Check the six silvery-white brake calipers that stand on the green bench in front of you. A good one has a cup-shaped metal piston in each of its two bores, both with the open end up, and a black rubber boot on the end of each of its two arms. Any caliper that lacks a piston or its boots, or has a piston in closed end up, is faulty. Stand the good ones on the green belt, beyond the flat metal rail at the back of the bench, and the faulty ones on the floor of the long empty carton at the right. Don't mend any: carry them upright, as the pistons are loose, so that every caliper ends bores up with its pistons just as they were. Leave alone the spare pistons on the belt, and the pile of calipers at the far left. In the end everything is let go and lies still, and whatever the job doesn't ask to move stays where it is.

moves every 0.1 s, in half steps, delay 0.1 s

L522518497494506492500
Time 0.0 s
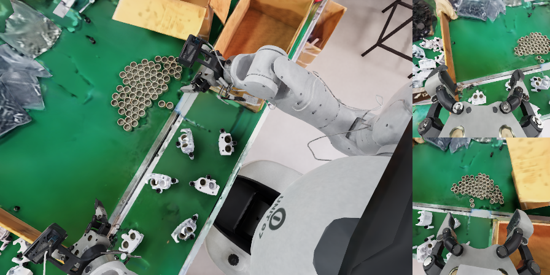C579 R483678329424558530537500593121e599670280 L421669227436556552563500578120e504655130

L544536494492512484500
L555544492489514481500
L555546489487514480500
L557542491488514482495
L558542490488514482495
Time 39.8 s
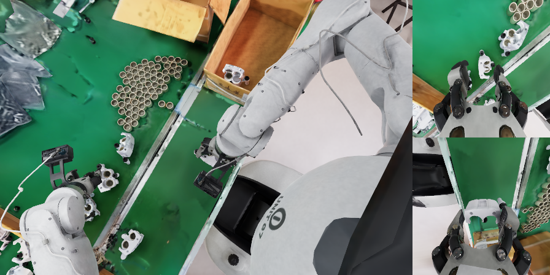C579 R504700267475596485416486552080e574630333 L413702256485589542595501531052e461633161

R509470564500516500490
R508470567501516502490
R512470564501514502490
R513470566500516500490
R513468566500516500490
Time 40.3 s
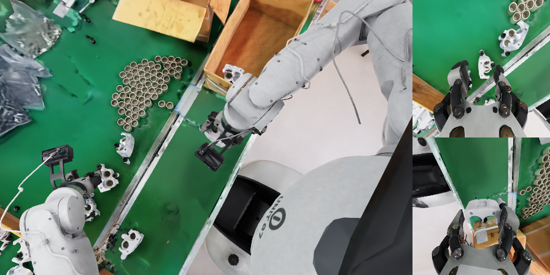C579 R507692283473596488424486563080e587622337 L413702256485589542595501531052e461633161

R511468567501516502490
R512470564501516502490
R515470565501518502490
R516468564501518502490
R519468564500518500490
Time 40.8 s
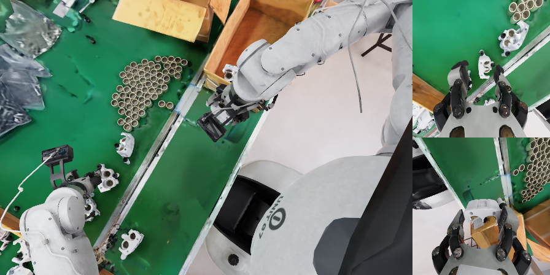C579 R510685299472596493434486574080e599614338 L413702256485589542595501531052e461633161

R519470564500518500490
R520474569503520501490
R522478569503522501490
R525482570500522500490
R525486570500522500490
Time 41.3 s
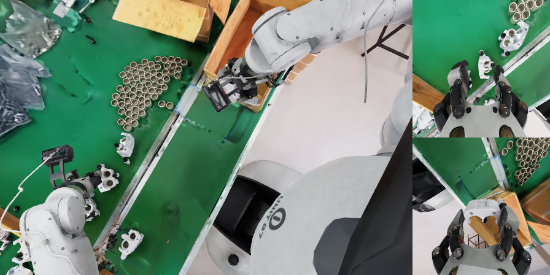C579 R516678314471596497447486584080e610608336 L413702256485589542595501531052e461633161

R527494573500524500490
R528502570500522500490
R531512571500522500490
R532518565500524500490
R535528563502524499490 L512502478498492501506
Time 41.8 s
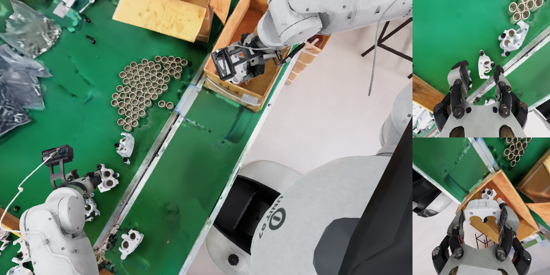C579 R522677331470595503464486592080e619604332 L413702256485589542595501531052e461633160

R535532563502522499490 L526504456498484504506
R536536560499522498490 L537508444498482504510
R534536562499522498490 L542508443497482502507
R534538562501522497490 L540506442497482502511
R534538562501522497490 L540506444497482502507
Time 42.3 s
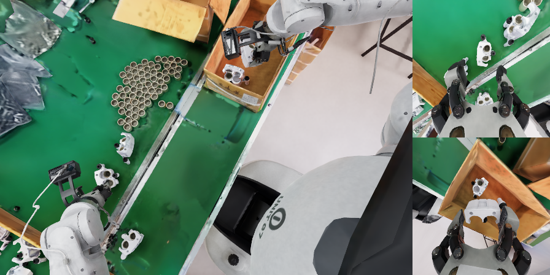C579 R529685346471595508482486597080e623602330 L420703244476590537589504546064e464634148

R536540560499522498490 L539506443497482502511
R537540559499522498490 L540506444497482502507
R537540559501522497490 L539506443497482502510
R536540558501522497490 L540506444497482502507
R535542556500520500490 L539506443497480502511e528500455
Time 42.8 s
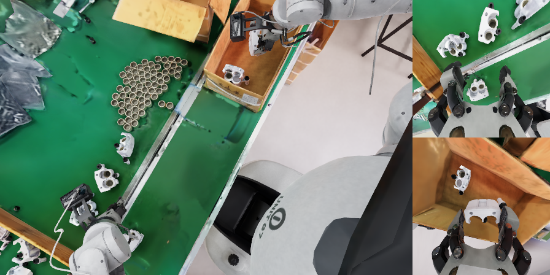C579 R536694360474595514500486599080e623602330 L429705230468590529579508561079e469633135

R534542554500520500490 L539506443497482502507e527500458
R537542555501520497490 L540506444496482501510
R536542553499520498490 L539506443496480501507
R537542552499520498490 L540504444497480502511
R538544554501520497490 L539506443497480502507
